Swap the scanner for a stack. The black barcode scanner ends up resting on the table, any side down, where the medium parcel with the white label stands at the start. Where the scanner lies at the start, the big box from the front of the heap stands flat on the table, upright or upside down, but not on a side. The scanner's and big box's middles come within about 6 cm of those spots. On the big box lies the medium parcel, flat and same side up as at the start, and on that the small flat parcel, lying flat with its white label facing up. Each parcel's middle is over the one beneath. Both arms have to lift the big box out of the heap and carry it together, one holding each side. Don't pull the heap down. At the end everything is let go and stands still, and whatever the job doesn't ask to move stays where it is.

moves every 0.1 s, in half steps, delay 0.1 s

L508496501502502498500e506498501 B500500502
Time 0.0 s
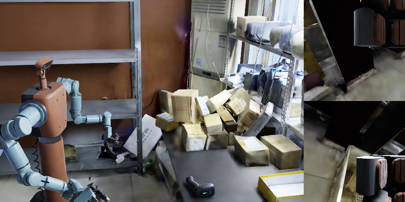C521 R436777579568571519485488598144e340743596 L430794785585547524523509403147e351748809 E500524

L526482499509510489500e521496508
L555466505520518478500e542488516
L582450512529526469500e563480524
L600430521537530462500e577470533
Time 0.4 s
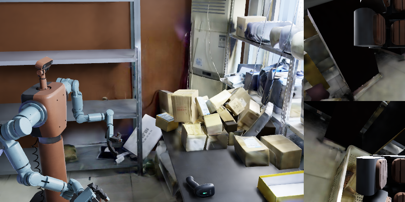C521 R437777580568571519485488598144e341743596 L439789787592533521516517403147e357746812 E500524

L613412531544532458500e586458538
L623392545554534453500e593446543
L626372556560534450500e591432546
L621356569564532452500e587420548
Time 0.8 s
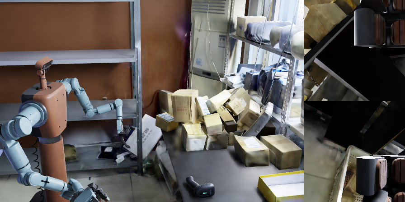C521 R437777580568571519485488598144e341743596 L464769796600496501503550413146e375736820 E500524

L610342580566526454500e575412549
L595330589566520456500e563406550
L577326595566516460500e549404548
L560330599563512466500e536406545
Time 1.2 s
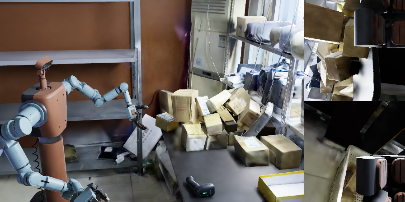C521 R437777579568571519485488598144e341743596 L487735814591469472513584448146e390717831 E500524

L539340597558506472500e524412540
L523358588550500477500e513424535
L511382571540500482500e505438528
L503414552529498489500e502456520
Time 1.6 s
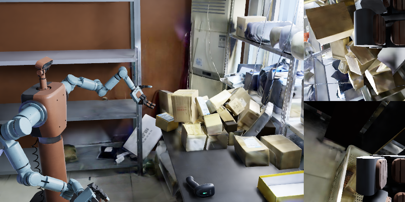C521 R437777579568571519485488598144e340743596 L495702834582467454529594485146e395700839 E500524

L499450530516498494500e501474510
L499482506e500492504
hold
hold
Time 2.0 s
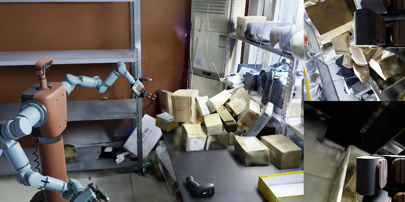C521 R437777579568571519485488598144e341743596 L495693840581469451534594496146e395694842 E500524

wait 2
R515490507500496498500e506498497
R554454523501488494500e523492492
R601404546503476488500e545484486
R632348572500464480500e562472478
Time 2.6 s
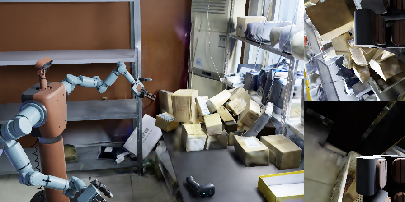C521 R445769584568569525478487597144e345741595 L495693840581469451534594496146e396694842 E500524

R640292593491456473500e578460472
R627240612483450466500e586446472
R593200630472448461500e587434469
R541178637460450456500e583424468
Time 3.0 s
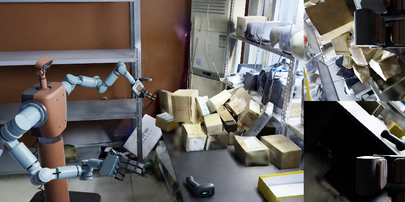C521 R473721606569558543444505583144e360733589 L495693840581469451534594496146e395694842 E500524

R507314576475474472500e544454482
R477320573473478470500e542450482
R439242618450470454500e556422475
R399234620445474445500e556412473
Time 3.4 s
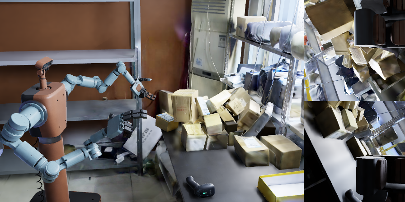C521 R473669630572552546431542559144e374719584 L495693841581469451534594496146e395694842 E500524

R379286602449484449500e542418476
R381340581456490456500e530430481
R403392557467494465500e519448486
R442442529482498480500e509470493
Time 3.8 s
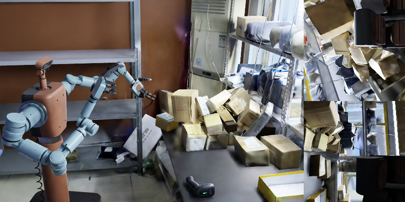C521 R449627651584540538449581528144e382703580 L495693841581469451534594496146e395694842 E500524

R479480510495500492500e504488498
R496496502
hold
hold
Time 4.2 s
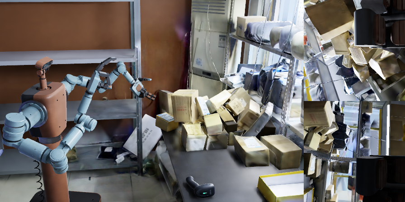C521 R444622654586536536454585524144e383700579 L495693841581469451534594496146e395694842 E500524

hold
Re501482488
Re498460478
Re492450477
Re492442477
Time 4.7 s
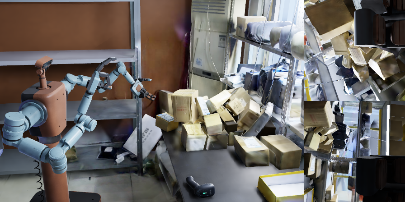C521 R444622654586536536454586524144e383695576 L495693841582469451533594496146e394693842 E500524

Re492440477
R502508498e492440477 L498506500
R502514498e490442479 L498512500
R500516496e492444481 L500514500
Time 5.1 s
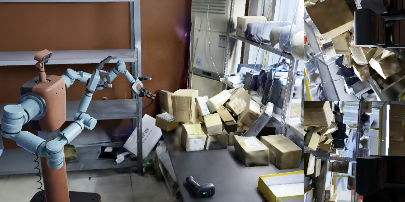C521 R445620654586536536454585524144e382685574 L495691841582469451533594496146e392688843 E500524

R500518496e492446483 L498516500
R500520498e493446487 L498518500
R498520498e495448488 L498520500
R498520496e495448492 L498518500
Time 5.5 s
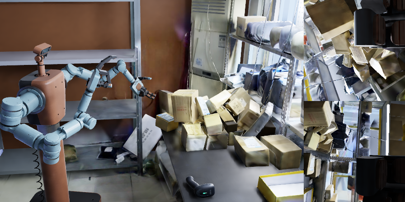C521 R445620654586537536454585524144e381674572 L495691841582469451533594496146e388683843 E500524

R500522496e497448494 L498520500
R500520498e500450498 L498520500
R498520498e500450500 L498520500
R498522498e500450502 L498520500
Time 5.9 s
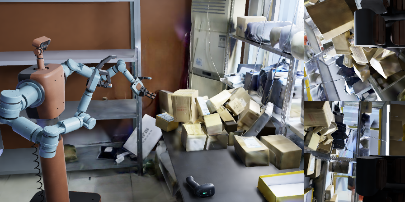C521 R444620654586537536453585524144e381664571 L495690841581469451533594497146e385678843 E500524

R498520498e503452506 L498520500
R498520498 L498520500
R498520498 L498520500
R498522498 L500522500
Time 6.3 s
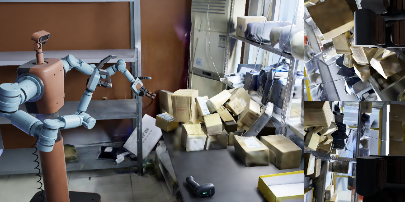C521 R444619654586537536454585524144e381657572 L495690841581469451533594496146e383673843 E500524

R498520498 L500518500
R498514498 L500514500
R500508500 L500508500
hold
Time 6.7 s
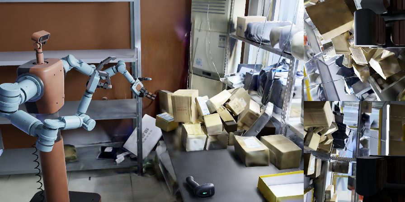C521 R444621654586536536454585524144e381657572 L495692841581469451534594496146e383674843 E500524

hold
hold
hold
hold
E500628
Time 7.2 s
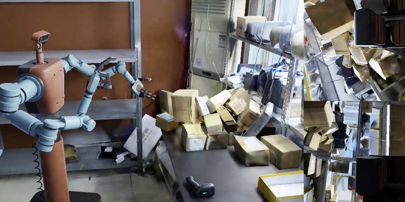C521 R444622654586536536454585524144e381657572 L495692841581469451534594496146e383674843 E500528

E500628
E500581
E500521
hold
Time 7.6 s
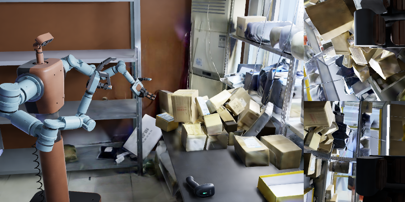C521 R444622654586536536454585524144e381657572 L495692841581469451534594496146e383674843 E500550

hold
B505500502
B510500504
B515499505
B518499506
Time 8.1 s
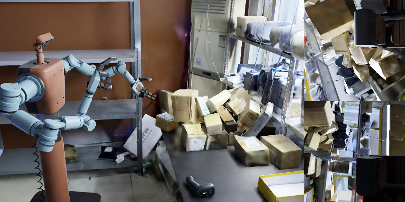C521 R445622654586536536454585524144e383657572 L496692841581469451534594496146e384674843 E500550

B519499506
B519499506
B519499506
B518499506
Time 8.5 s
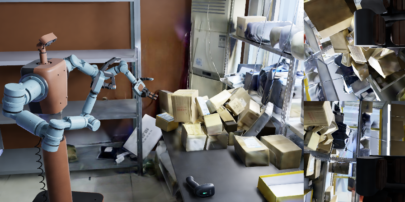C521 R451622654586536537454585523144e389657572 L499692842582469452534594497146e387674843 E500550

B518499507
B518499507
B518499507
B519499507
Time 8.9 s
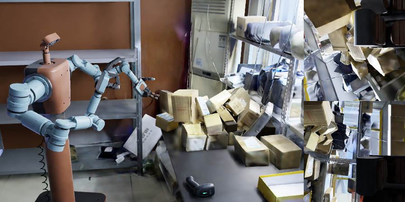C521 R456622655585536538453585523144e395657572 L502692844583469453534594497146e390674843 E500550

B519499506
B519499506
B519499506
B518499506
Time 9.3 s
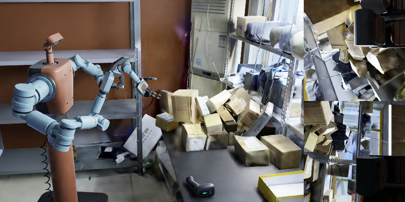C521 R462622656585536539453585522144e402657572 L506692845583469454534594497146e394674843 E500550

B518499506
B518499507
B518499507
B519499507
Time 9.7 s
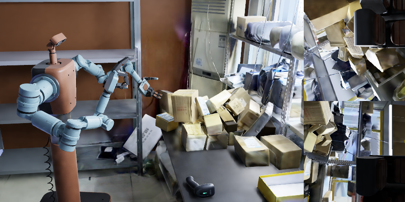C521 R467622657584536540453585522144e408657572 L509692847584469455534594498146e397674843 E500550

B519499507
B519499506
B519500506
B518500506
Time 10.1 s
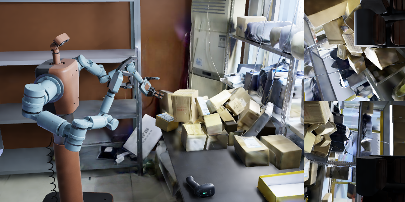C521 R473622658584536541452585521144e415657573 L512692848584469456534594498146e400674843 E500550

B518500506
B518500507
B518500507
B519500507
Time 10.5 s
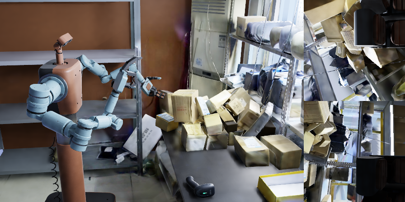C521 R478622659583536542452585520144e421657573 L515692849585469457534594499146e403674843 E500550

B519500506
B519500506
B519501506
B518501506
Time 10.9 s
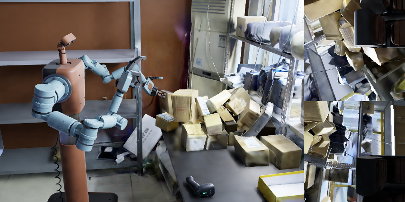C521 R484622660583536543452585520144e428657573 L518692851585469458534594499146e406674843 E500550

B518501507
B518500507
B519500507
B519500507
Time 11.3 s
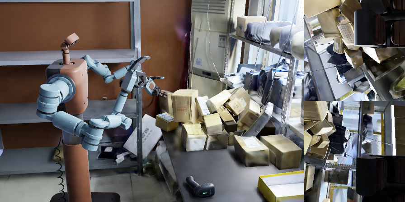C521 R489622662582536544452585519144e435657574 L521692853586469459534594499146e409674844 E500550

B519500506
B519500506
B518500506
B518501506
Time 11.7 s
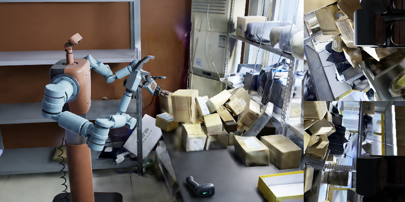C521 R495622663581536545452585519144e441657575 L524692854586469460534594500146e413674844 E500550

B518501507
B519501507
B519500507
B519500507
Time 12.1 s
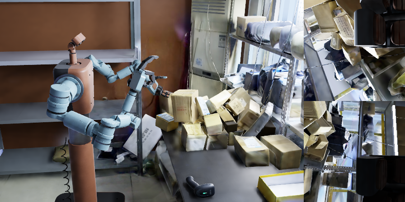C521 R500622665581536546451585518144e448657576 L527692856587469461534594500146e416674844 E500550

B519500506
B519500506
B519501506
B518501507
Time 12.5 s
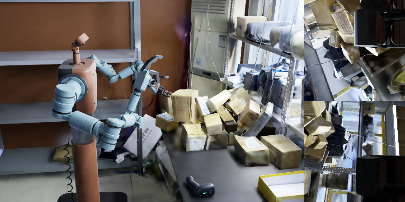C521 R506622666580536547451585517144e454657576 L530692858587469462534594501146e419674845 E500550

B518501506
B518500506
B519500506
B519500507
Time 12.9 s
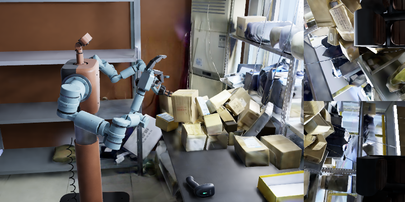C521 R511622668580536548451585517144e461657577 L533692860588469463534594501146e422674845 E500550

B519500507
B519500507
B518500507
B518500506
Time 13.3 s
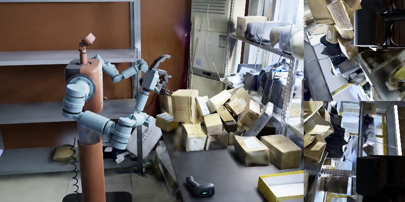C521 R516622669579536549451585516144e467657578 L536692862588469465534594502146e425674846 E500550

B518501506
B519501506
B519501506
B519500507
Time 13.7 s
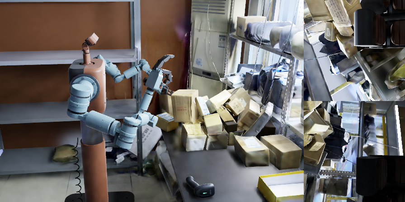C521 R522622671578536550450585516144e474657579 L539692864589469466534594502146e428674846 E500550

B519500507
B519500507
B519500506
B519500506
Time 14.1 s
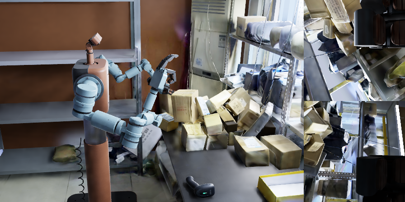C521 R527622673578536551450585515144e480657581 L542692866589469467534594502146e432674847 E500550

B518500506
B518500506
B518501507
B519501507
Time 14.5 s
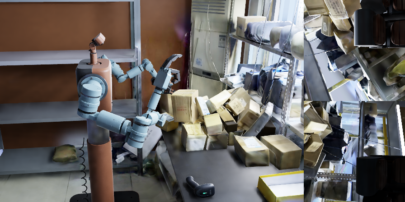C521 R532622674577536552450585514144e487657582 L545692868589469468534594503146e435674847 E500550

B519501507
B519500506
B519500506
B518500506
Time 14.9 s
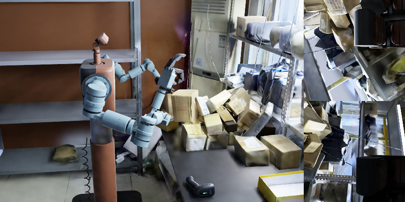C521 R538622676577536553450585514144e493657583 L548692870590469469534594503146e438674848 E500550

B518500507
B518500507
B519500507
B519500506
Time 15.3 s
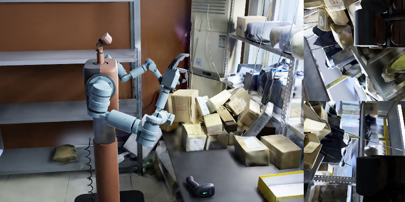C521 R543622678576536554450585513144e499657584 L551692872590469470534594504146e441674849 E500550

B519500506
B519500506
B519501507
B519501507
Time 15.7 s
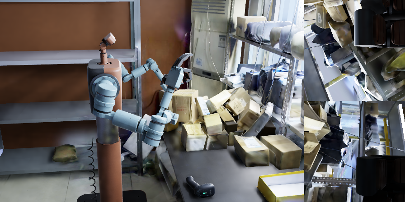C521 R548622680575536555450585512144e506657586 L554692874591469471534594504146e444674850 E500550

B519501507
B519500507
B518500506
B518500506
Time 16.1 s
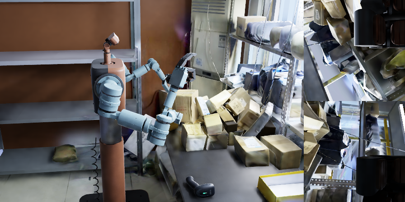C521 R553622682574536556449585512144e512657588 L556692876591469472534594505146e447674850 E500550

B518500506
B519500506
B519500507
B519500507
